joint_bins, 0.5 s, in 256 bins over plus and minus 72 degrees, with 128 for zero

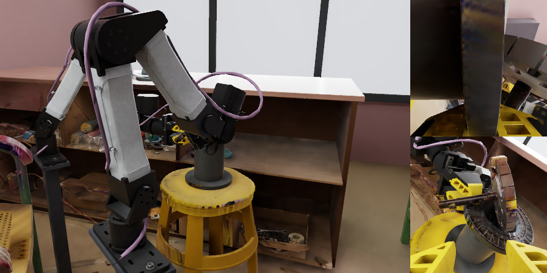R joints 7 82 29 25 -57 -51, 304 -133 207, 37 89 -25, 87 -24 44, 45. L joints -31 123 42 78 38 -89, 344 -19 159, 35 -93 -4, 3 -3 100, 13. Camera -211 -828 453, 58 76 -29, 80 -60 0

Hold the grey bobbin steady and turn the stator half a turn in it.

128 128 127 129 129 129 122 128 128 128 128 128 128 0
